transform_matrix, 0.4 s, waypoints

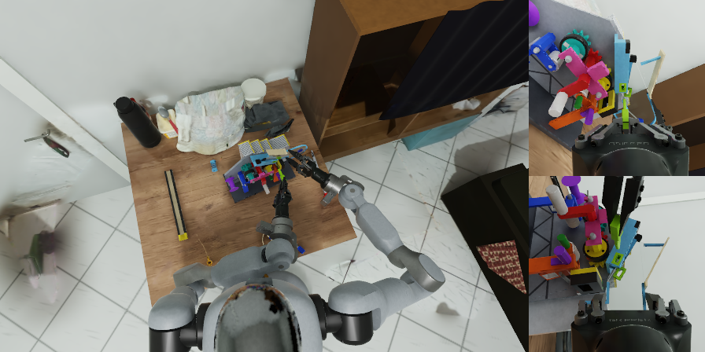R 565 -145 204, 65 76 6, 4 -12 99, 60. L 464 -114 200, 96 -15 -24, 15 -45 88, 10. Camera 78 -21 1264, 36 -2 -93, -8 -100 -1
right matrix: -0.763 0.038 0.645 0.565 0.638 -0.117 0.761 -0.145 0.104 0.992 0.065 0.204; gripper: 0.060
left matrix: 0.236 0.151 0.960 0.464 0.879 -0.454 -0.145 -0.114 0.414 0.878 -0.240 0.200; gripper: 0.010

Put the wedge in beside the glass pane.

right matrix: -0.764 0.020 0.645 0.563 0.643 -0.057 0.763 -0.142 0.052 0.998 0.031 0.200; gripper: 0.019
left matrix: 0.235 0.152 0.960 0.464 0.880 -0.453 -0.144 -0.114 0.413 0.878 -0.240 0.200; gripper: 0.000
